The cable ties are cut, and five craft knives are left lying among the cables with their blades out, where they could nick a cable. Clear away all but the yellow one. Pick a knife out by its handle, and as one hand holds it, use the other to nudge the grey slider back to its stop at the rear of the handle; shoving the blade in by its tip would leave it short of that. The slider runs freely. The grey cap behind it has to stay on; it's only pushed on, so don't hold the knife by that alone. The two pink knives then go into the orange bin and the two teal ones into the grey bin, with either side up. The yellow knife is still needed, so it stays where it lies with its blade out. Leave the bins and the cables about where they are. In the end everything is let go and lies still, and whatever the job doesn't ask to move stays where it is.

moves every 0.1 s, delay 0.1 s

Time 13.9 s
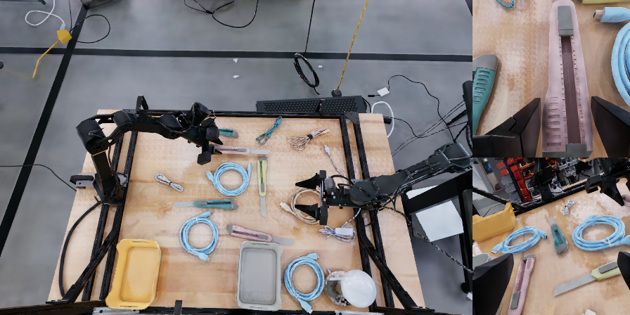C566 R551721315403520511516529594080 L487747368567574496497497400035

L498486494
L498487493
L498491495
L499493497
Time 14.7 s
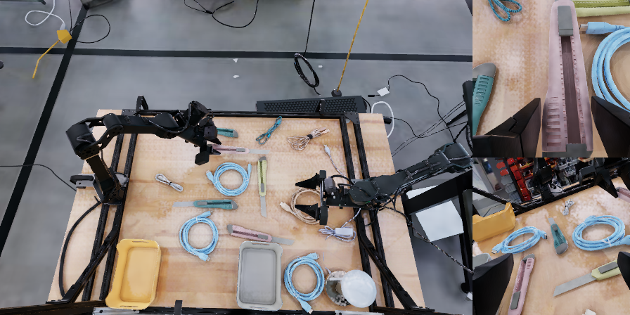C566 R551721315403520511516529594080 L486741366567574496498497400035

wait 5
R494500501501499499468 L499497494
R488500502502499497468 L497496489
R485499503502498497479 L495497486
R486499503502498497500 L495497486
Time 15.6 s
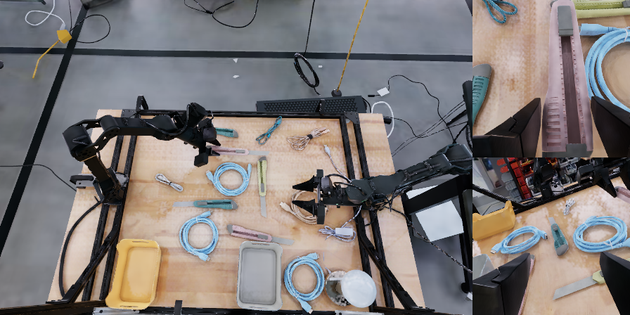C566 R548720316403522510516527595051 L485740363567574496497497400035

R486499503503498497500 L496497486
R485499502503498496500 L496496486
R485499503502498496500 L495496487500500501490
R487500503502498497500 L496497488
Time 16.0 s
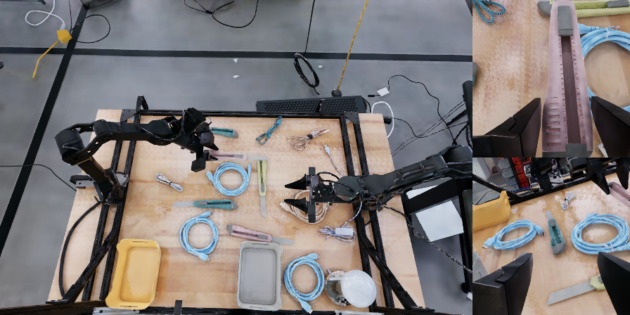C566 R543721317404528509515523596049 L483738358567574496498497400035

R487500502502498497500 L496497487
R486499502503498497500 L496497486
R485499503503498497500 L495497486
R486501503502498496500 L495496486
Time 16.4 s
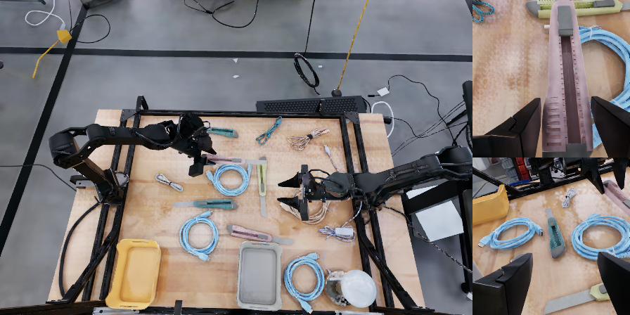C566 R537721318405532507514519597049 L482737353566575496498497400035

R485499503502498497500 L495497486
R485499503503498497500 L496496487
R486499503503498497500 L496497486500499501490
R487499503502498497500 L495497487
